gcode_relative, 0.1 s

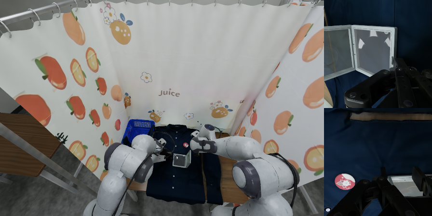R 485 -205 87, -3 12 -99, -99 11 5, 45. L 461 -13 20, -8 -65 -76, 9 75 -65, 1. Camera -50 42 1152, 70 3 -71, 4 -100 -1

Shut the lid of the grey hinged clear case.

T1 G91 G1 X-12.3 Y4.2 Z0.5 A0.1 B-0.1 C-0.2 S44.8
T2 G91 G1 X0.0 Y0.0 Z0.0 A0.0 B0.0 C0.0 S0.2
